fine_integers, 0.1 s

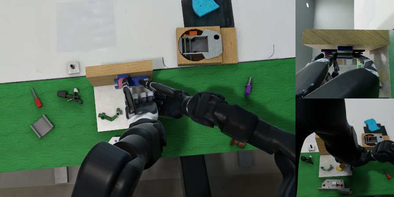R 495 26 99, 45 89 1, 1 1 -100, 28, tips 6 95 173, 8 142 187, -6 94 121, -25 98 124, -43 98 120. L 491 71 149, 95 30 -6, -7 2 -100, 19, tips 4 119 162, 5 163 167, 14 113 108, 34 116 106, 51 119 104. Camera 306 23 1218, 13 -1 -99, -5 -100 0
49508,2579,9855,-15295,3608,-3781,2824,649,9450,17266,814,14182,18679,-635,9429,12064,-2459,9774,12375,-4292,9839,11995,49129,7137,14947,-13671,10358,-9298,1853,436,11935,16183,524,16274,16740,1386,11267,10826,3446,11574,10622,5121,11942,10426

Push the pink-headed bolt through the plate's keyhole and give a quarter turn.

49536,2374,9617,-15318,3610,-3795,0,664,9401,17285,815,14140,18672,-635,9429,12063,-2459,9774,12375,-4291,9840,11990,48785,7479,14607,-13734,10474,-9020,2570,436,12008,16157,524,16274,16740,1386,11267,10826,3446,11574,10622,5121,11942,10426
